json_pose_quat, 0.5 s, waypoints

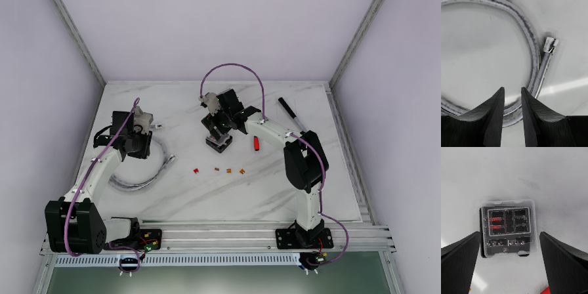R 417 4 102, 48 48 -73, 76 -64 8, 74. L 294 276 118, 54 -14 -83, -25 -97 0, 22. Camera -169 5 945, 50 -1 -86, -1 -100 1
{"right": {"position": [0.417, 0.004, 0.102], "rotation": [0.120, -0.838, -0.404, -0.347], "gripper": 0.074}, "left": {"position": [0.294, 0.276, 0.118], "rotation": [0.039, 0.948, -0.123, 0.291], "gripper": 0.022}}

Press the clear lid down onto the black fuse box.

{"right": {"position": [0.421, 0.002, 0.069], "rotation": [0.142, -0.849, -0.399, -0.317], "gripper": 0.026}, "left": {"rotation": [0.039, 0.948, -0.123, 0.290]}}
